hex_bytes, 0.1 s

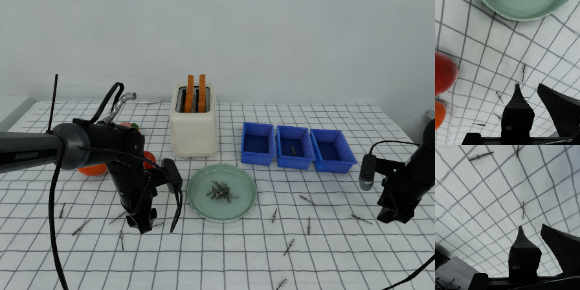R 387 456 291, 0 100 1, 52 -1 86, 37. L -152 466 269, -1 100 -3, 43 -3 -90, 38. Camera 513, 1 67 74, 100 -2 0

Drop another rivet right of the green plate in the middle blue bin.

8028037FB7FD8068039DB8008008008008008009DB
